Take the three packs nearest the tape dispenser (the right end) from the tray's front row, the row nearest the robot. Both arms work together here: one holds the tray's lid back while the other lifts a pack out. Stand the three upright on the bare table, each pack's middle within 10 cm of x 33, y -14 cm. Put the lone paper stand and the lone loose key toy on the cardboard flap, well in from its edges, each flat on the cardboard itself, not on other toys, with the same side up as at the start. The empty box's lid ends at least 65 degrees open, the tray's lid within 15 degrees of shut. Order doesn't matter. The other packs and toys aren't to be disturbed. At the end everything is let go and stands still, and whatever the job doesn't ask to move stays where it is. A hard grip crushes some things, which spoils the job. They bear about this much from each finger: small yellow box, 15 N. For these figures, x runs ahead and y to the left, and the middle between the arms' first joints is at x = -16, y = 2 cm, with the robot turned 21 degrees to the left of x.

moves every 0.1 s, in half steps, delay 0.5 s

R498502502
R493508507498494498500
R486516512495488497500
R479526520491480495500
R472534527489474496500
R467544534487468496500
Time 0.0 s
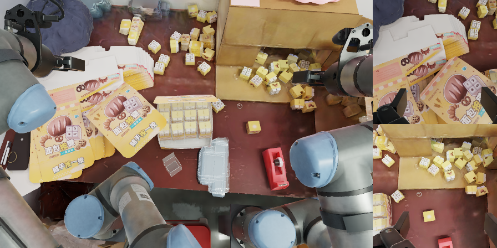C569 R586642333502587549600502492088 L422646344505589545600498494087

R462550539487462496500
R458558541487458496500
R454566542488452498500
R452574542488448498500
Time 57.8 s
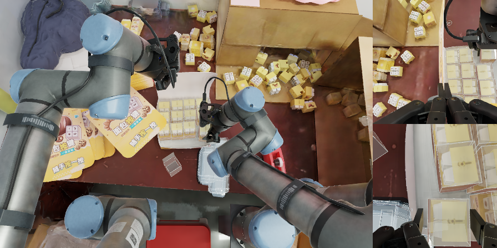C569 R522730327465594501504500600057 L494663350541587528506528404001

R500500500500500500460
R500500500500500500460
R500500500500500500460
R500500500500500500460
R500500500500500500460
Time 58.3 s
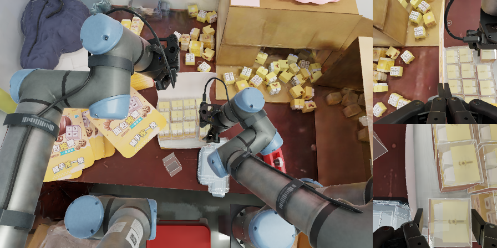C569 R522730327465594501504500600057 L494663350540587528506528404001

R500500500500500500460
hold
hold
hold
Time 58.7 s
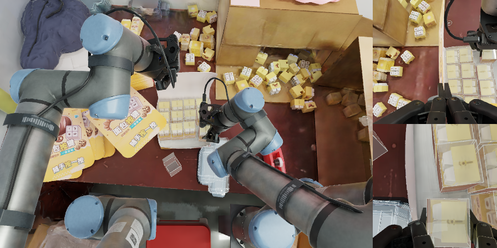C569 R522730327465594501504500600045 L494663350540587528506528404001

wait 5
R500482500
R498462500
R498446502
R496444503
R498446502
R498444502
R512444498
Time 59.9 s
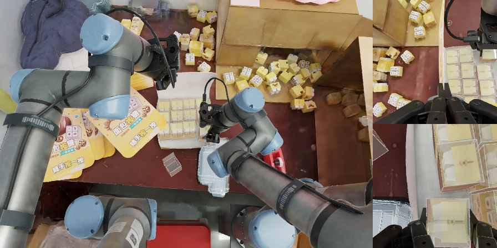C569 R522730327465594501504501600045 L494663350540587528506528404001

R525442492
R540444487
R546444486
R533464492
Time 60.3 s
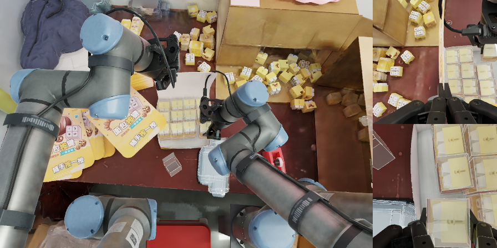C569 R522720327466594501503501600045 L494663350540587528506528404001

R514482498
hold
hold
hold
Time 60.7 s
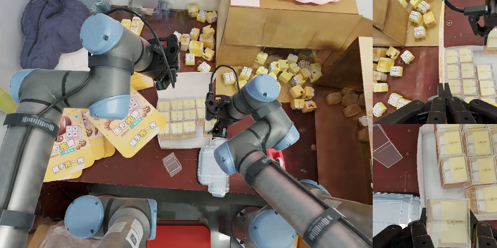C569 R526711326466594501503501600045 L494663350540587528506528404001

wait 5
R507502505
R530510519500498498490
R561522537501496496490
R593536549501496496490
R618548553499494496490
R640556552500494498490
R653560543498492498490
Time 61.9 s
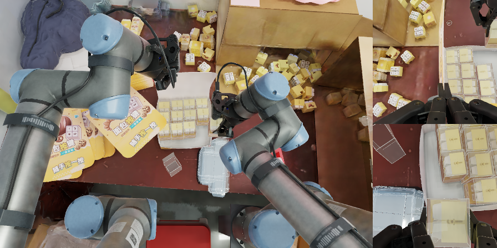C569 R530707325465594501503500600045 L494663350540587528506528404001

R657562529498494500490
R649560518498494502490
R633554504501494504490
R605544499501496504490
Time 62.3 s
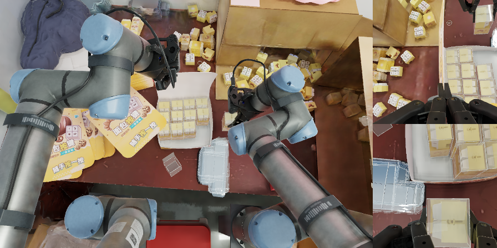C569 R547713334468595500500500600045 L494663350540587528506528404001

R568528495
R530514497
R508502499
hold
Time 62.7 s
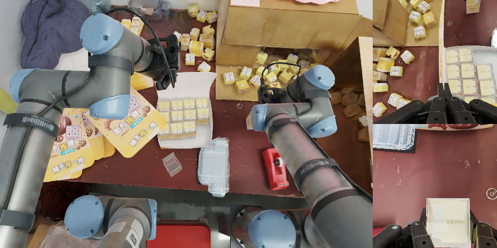C569 R575724339467594498496501600045 L494663350540587528506528404001

hold
hold
R500502498
R500504498
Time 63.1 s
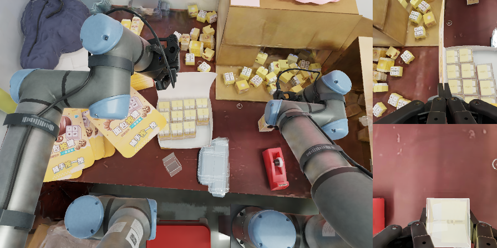C569 R586729339466594498495500600045 L494663350540587528506528404001

R500506498
R500508498
R500508498
R500508498
R500508498
R500510498
R500510498
R500508498
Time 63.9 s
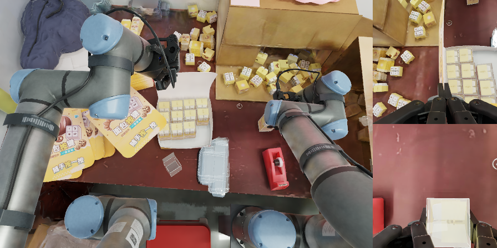C569 R586729339466594498495500600045 L494663350540587528506528404001

R500504498
R500500500
hold
hold
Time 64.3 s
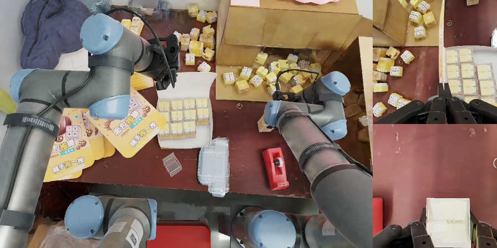C569 R586730339466594498495500600045 L494663350540587528506528404001

hold
R500500500500500500514
R500500500500500500512
R500500500500500500512
R500500500500500500508
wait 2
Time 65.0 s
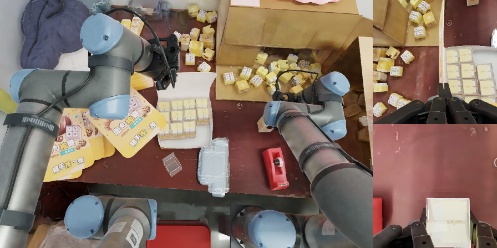C569 R586731339466594498495500600045 L494663350540587528506528404001

hold
hold
hold
hold
